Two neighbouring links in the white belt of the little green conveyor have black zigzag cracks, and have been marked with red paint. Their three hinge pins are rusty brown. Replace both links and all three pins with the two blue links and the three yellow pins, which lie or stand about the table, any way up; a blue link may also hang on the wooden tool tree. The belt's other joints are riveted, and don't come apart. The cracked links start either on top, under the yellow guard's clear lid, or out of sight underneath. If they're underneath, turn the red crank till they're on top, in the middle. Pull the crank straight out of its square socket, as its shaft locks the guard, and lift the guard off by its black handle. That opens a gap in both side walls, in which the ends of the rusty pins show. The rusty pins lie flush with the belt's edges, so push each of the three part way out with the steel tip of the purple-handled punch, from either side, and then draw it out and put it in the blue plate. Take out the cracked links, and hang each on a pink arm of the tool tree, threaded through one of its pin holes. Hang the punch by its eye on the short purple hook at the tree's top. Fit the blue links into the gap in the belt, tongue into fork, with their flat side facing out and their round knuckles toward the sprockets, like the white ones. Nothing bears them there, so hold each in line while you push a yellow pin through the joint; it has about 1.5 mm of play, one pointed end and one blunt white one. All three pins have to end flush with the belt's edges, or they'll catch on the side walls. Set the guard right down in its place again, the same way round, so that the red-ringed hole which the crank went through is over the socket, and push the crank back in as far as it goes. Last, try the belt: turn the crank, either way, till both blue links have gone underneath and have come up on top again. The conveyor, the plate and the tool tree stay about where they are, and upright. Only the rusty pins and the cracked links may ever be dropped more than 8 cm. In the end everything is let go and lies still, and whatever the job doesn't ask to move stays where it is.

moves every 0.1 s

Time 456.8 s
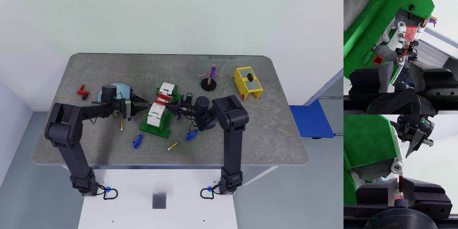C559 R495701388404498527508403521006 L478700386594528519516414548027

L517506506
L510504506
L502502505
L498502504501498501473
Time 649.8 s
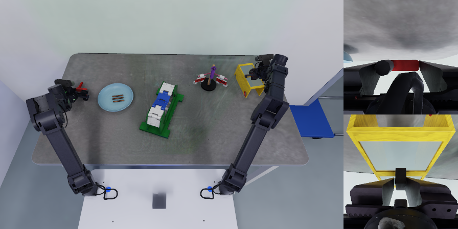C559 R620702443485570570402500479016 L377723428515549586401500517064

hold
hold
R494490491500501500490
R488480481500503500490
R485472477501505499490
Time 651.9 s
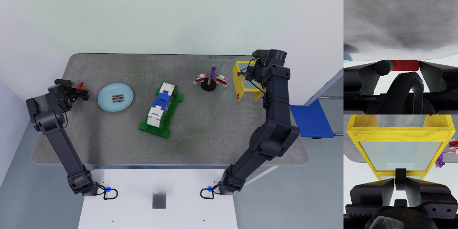C559 R596666410499569572400500499016 L377723428515549586401500517064

R488487485499505499490
R486491485498506499490
R478492485498506499490
R477492487500506499490
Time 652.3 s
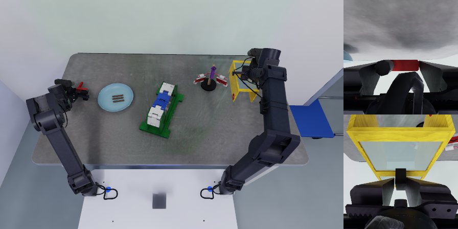C559 R588662405502569572400500503016 L377723428515549586401500517064

R477496490499506499490
R477499492499506499490
R478501494499506499490 L508488495501505500490
R480502496499505499490 L516476490502510500490
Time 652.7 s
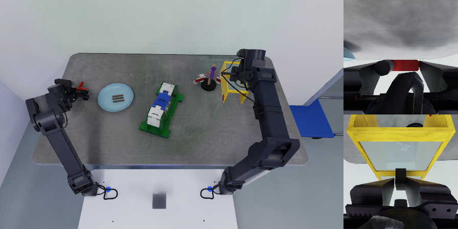C559 R576661402503570572400499505016 L379720427518548586402500521064

R487501497500505498490 L516476490502511500490
R485502497500505498490 L518487488501513500490
R481501498500506498490 L522498483500515500490
R476501498501506498490 L527500481501517500490
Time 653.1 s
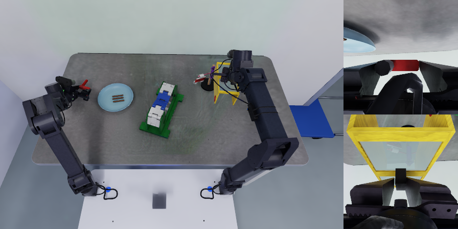C559 R567662401504570571400499507016 L387714423533545583407499537064

R476502498500506498490 L528499482502518501490
R477502498500506498490 L528500482502518501490
R478502498500506498490 L529500481502518501490
R478501498501507498490 L530500481501519500490
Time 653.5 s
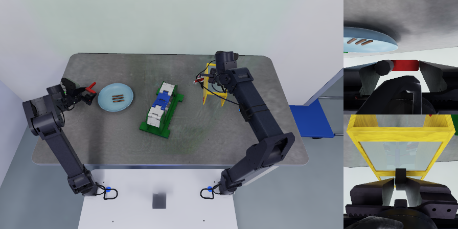C559 R555663401506570571401498510016 L397714418550543575418497557064

R478501498501507498490 L530499481501519500490
R478501498501507497490 L530499481502519500490
R479500498500506497490 L529498481503519500490
R479500498500507497490 L529499480502519500490
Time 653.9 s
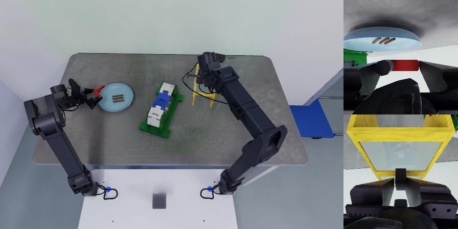C559 R543664400508571570401498513016 L408713412566541562434494575064

R479501498501507497490 L529499480502518500490
R479501497501507497490 L530500479502518500490
R480501498501507497490 L530500479502519499490
R480500498501507497490 L529500479501519499490
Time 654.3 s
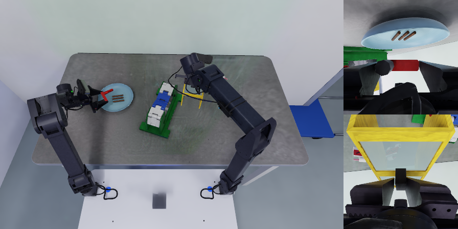C559 R530665399510571570401497517016 L418712406578540547453490588064

R480500498501506496490 L529501478500519499490
R480500498501506496490 L529500477501519498490
R480501498502507496490 L529500477501518498490
R480501498502507496490 L529500477500518498490
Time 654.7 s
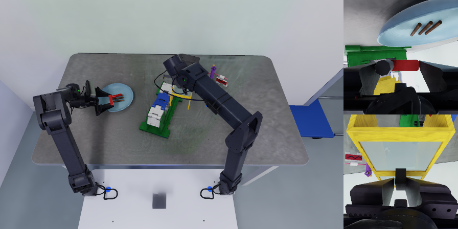C559 R518666398512571569402497520016 L429713400587540528475487596064

R480500498502506495490 L529499477500518498490
R481500498502506495490 L529499476500518498490
R482500499502507495490 L528499477500518498490
R481501499502507495490 L527499477500518498490
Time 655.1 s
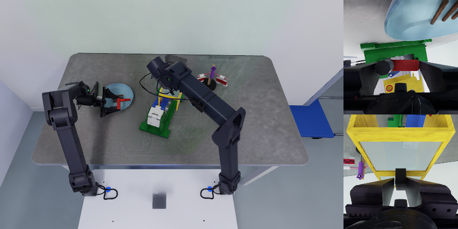C559 R506667397514571569403496523016 L440712394592539509498483598064

R482501498502506495490 L527500476499518499490
R493500498502505494490 L516500482498511500490
R496499499502505494490 L514500483498510500490
R496498501502505494490 L513500484498510500490
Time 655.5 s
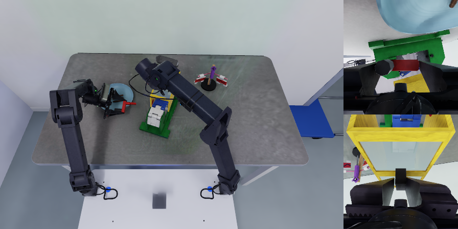C559 R498667397515572568404496526016 L447712390592539495514479597064

R493500500502504494490 L516500483497511500490
R499501499502503493490 L510500487496507500490
R505503500502503493490 L507500488496505500490
R507503502503504494490 L507500489496505500490
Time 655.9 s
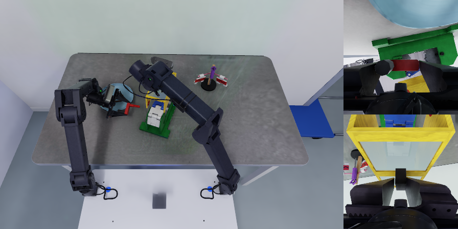C559 R494669396516572567404497527016 L451713387591539487523478595064

R506505503503503494490 L508500488496506500490
R505505502503503494490 L507499488496506500490
R505504502503503494490 L506499489495505501490
R505503503504503495490 L506499489495505501490
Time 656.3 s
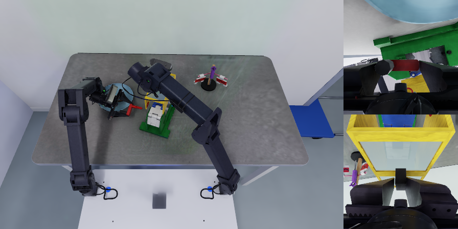C559 R493672396517573567404497528016 L454713386590540481529477593064

R505504503504502494490 L506499489496505500490
R506500503504502495490 L503499490495503500490
R508495502504502495490 L501499492495501500490
R509495502503502495490 L499499493495500501490
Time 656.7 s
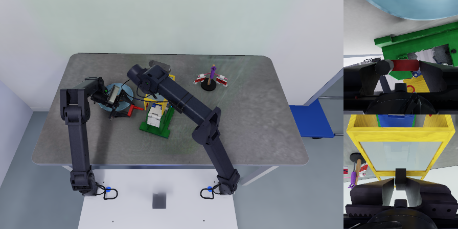C559 R493674396518572567404497528016 L456713385589539479532477592064

R509495502503502495490 L499499493495500501490
R509496502503502495490 L499499494495501500490
R509496502503502495490 L499498494496501500490
R508496501502502495490 L500499495496500500490
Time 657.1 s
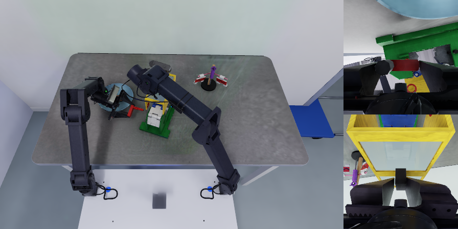C559 R494673396520571568404499529016 L456713384589539477532479592064

R505497501501502497490 L500500497
R503500501
R501503500
hold
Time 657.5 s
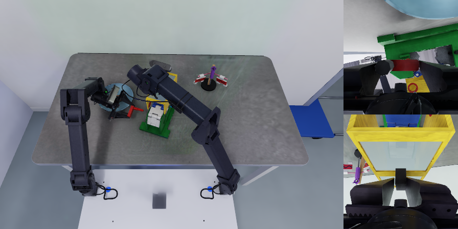C559 R495673396522570568405501530016 L456712383589539477532481593064

hold
hold
hold
hold
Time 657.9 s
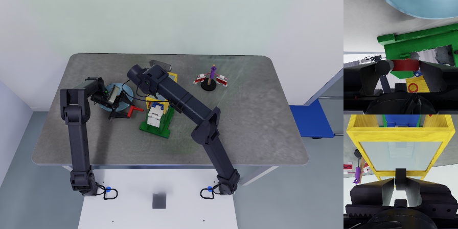C559 R495673396522570568405501530016 L456712383589539477532481593064

hold
R500503500501500500490
R499506499502500500490
R498504499
R498502500503500502490
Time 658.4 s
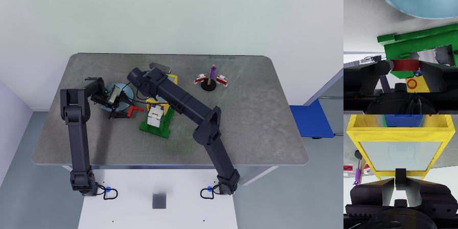C559 R495676396523569569405501530016 L456712383589539477532481593064

R499502501
R499502501
R499503501
R500504500
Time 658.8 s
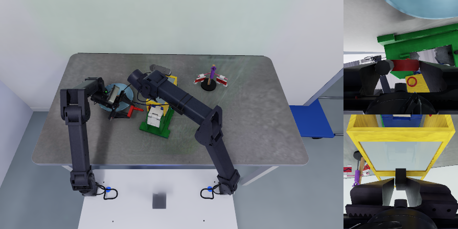C559 R495678396522568569405500531016 L456712383589539477532481593064

R500503500
R500504500
R500504500
R500503500
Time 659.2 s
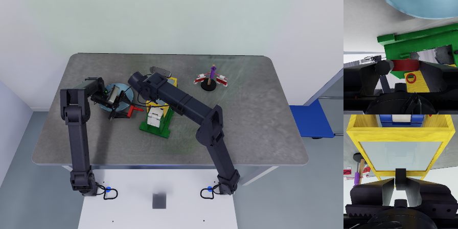C559 R495680396523568569405500531016 L456712383589539477532481593064

R500503500
R500504501
R500504501
R500504501
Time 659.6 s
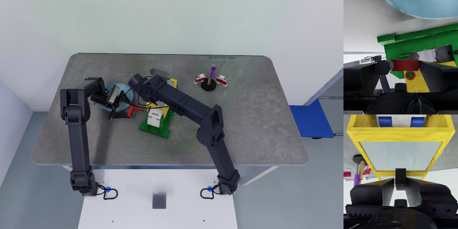C559 R495683396523568569405500531016 L456712383589539477532481593064

R501504501
R501503501
R500503501
R500504501
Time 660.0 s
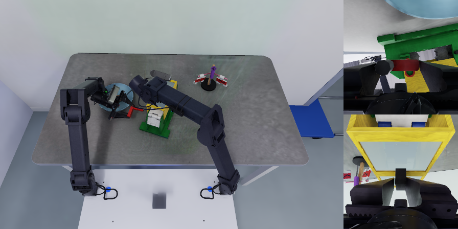C559 R495685396523568569405500531016 L456712383589539477532481593064

R500503501
R500503501
R501504501
R501503501
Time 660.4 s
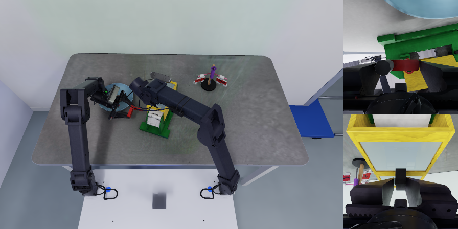C559 R495688396523568570405500531016 L456712383589539477532481593064

R500503501
R500504501
R500504501
R500504501
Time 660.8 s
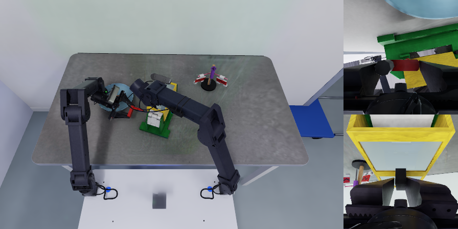C559 R495690396523568570405500531016 L456712383589539477532481593064

R500505501
R500504501
R500503501
R500504501
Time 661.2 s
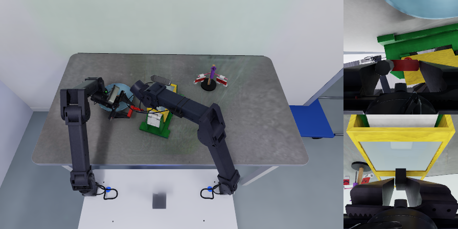C559 R495692396523568570405500531016 L456712383589539477532481593064

R500503500
R500502500
R500502501
hold
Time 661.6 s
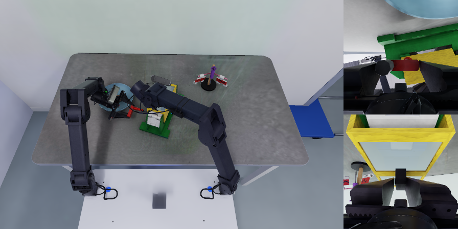C559 R495692396522568570405499531016 L456712383589539477532481593064

hold
hold
hold
hold
hold
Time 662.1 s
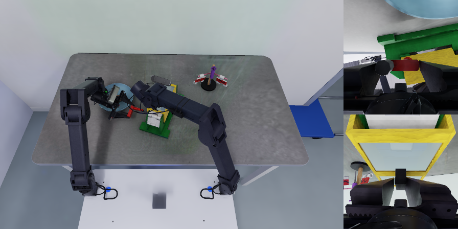C559 R495693396522568570405499531016 L456712383589539477532481593064

hold
L502501499
L505501498
L506500498
L507498499
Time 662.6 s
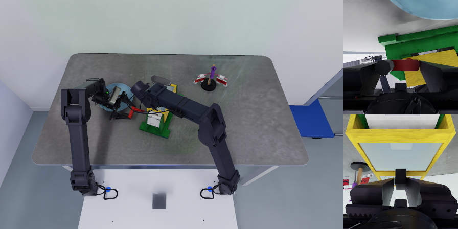C559 R495693396522568570405499531016 L457713382589539476533483593064

L508498499
L507498500
L508497500
L508497500
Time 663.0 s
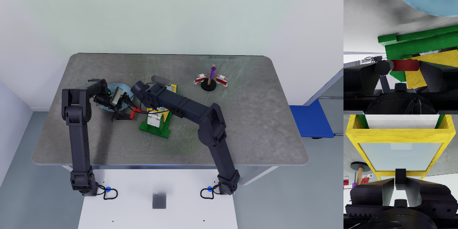C559 R495693396522568570405499531016 L459714381589539476533483593064

L508497500
L508497500
L508496500
L508496501
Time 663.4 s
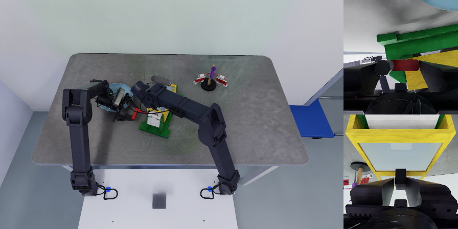C559 R495693396522568570405499531016 L462714380588540475533483593064

L508496501
L508497500
L508496500
L508496500
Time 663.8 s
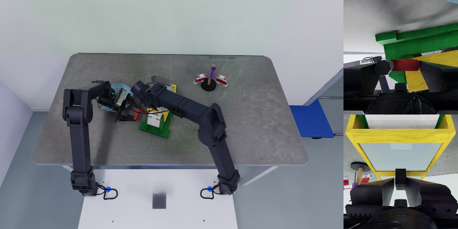C559 R495693396522568570405499531016 L464714379588540476533483593064

L509496500
L508496501
L508497500
L511497499
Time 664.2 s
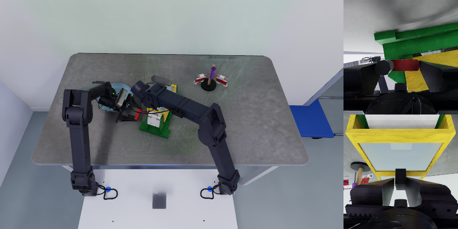C559 R495693396522568570405499531016 L465714379589540477532483593064

L512497498
L500500500500500500490
hold
hold
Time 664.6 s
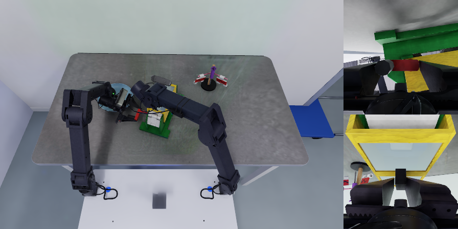C559 R495693396522568570405499531016 L465714379589540477531484594064

hold
hold
L499499501
L496498503502501499490
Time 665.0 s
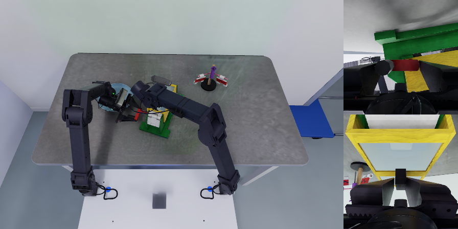C559 R495693396522568570405499531016 L465714379589540477532483593064

L495498503
L499498502
L503497501
L506497500
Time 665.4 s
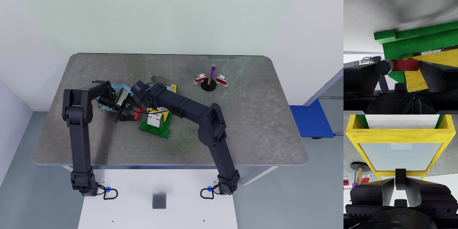C559 R495693396522568570405499531016 L465713379588540476533483593064

L507497500
L506498500
L507498499
L507499499
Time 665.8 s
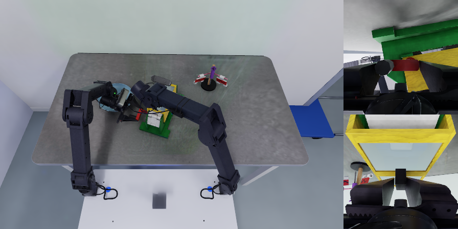C559 R495693396522568570405499531016 L467713379589540477532483593064

L507500499
L508500499
L510500498
L511500498
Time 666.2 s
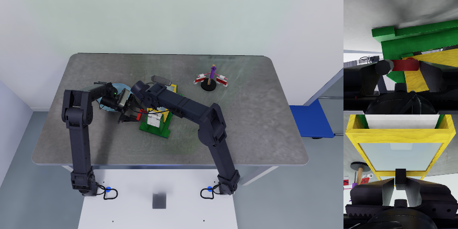C559 R495693396522568570405499531016 L468713378589540477531484594064

L512500498502502499490
L511499497
L509499497
L510499497
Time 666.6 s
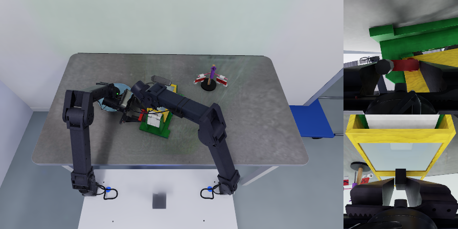C559 R495693396522568570405499531016 L470713378589540477532483593064

L512499496
L513499496
L509499497
L505499498
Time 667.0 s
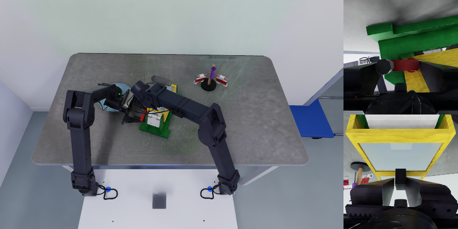C559 R495693396522568570405499531016 L473713377589540477532482593064

L504499498
L504499498
L504499499
L504499499
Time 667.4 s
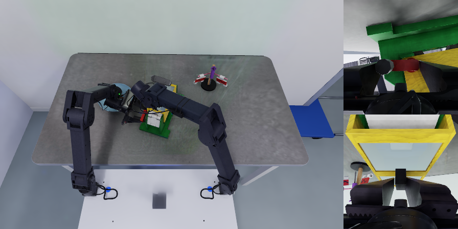C559 R495693396522568570405499531016 L473713377589540477532482593064

L504499499
L504499499
R501510495494499499490 L504499499501500500519
R501521490489498498490 L504499499501501500519
R503529486485497497490 L491498504501500500513
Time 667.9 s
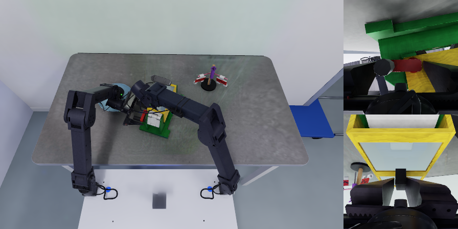C559 R495693396522569569405500531016 L474713376588540476534482592081

R503538482481496496490 L475497511
R503537482482496496490 L479500507
R501535482483496497490 L482500502499500502500
R501533482484496497490 L481500500498500504500
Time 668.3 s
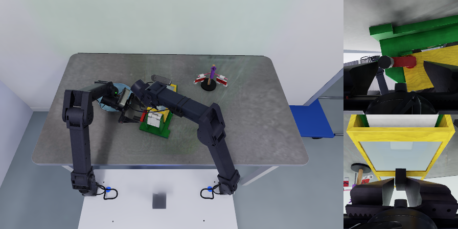C559 R495693396522570568405500531016 L468711379589540477532482593082

R501532482484496497490 L478500501498500505500
R502532482484496497490 L485502500499500504500
R502532482484496497490 L489502496498500505462
R502533482484496497490 L489501495497499507462
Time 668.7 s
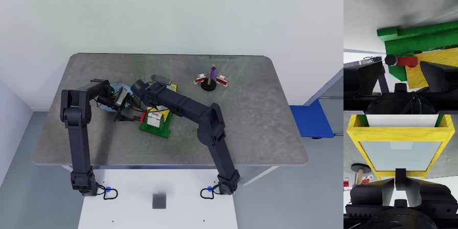C559 R495693396522570568405500531016 L463711378587544476533486593059

R502533482484496497490 L488499495497499508477
R501534482484496497490 L489499495497499507495
R501534482484496497490 L489500494496499507500
R502533482484496497490 L489500495496499507500
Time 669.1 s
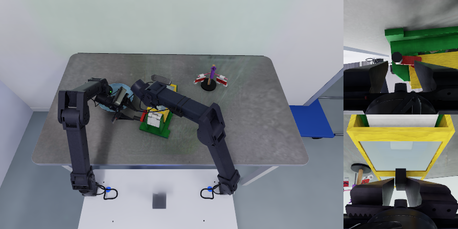C559 R495693396522570568405500531016 L461711376583549475533492594046

R502533482485496497490 L490500496497499506500
R501533482484496497490 L493501497499499504500
R502533482484496497490 L495501499
R502532482485496497490 L496501501
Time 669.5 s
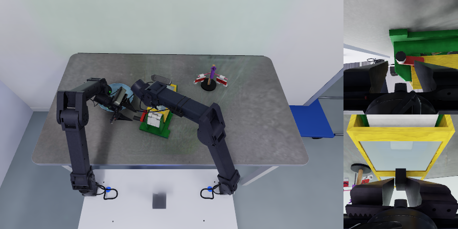C559 R495693396522570568405500531016 L460710375582551474533495594046

R502534482484496497490 L496501501
R502534483484496496490 L496501501
R502533482484496496490 L497500501
R502532482485496497490
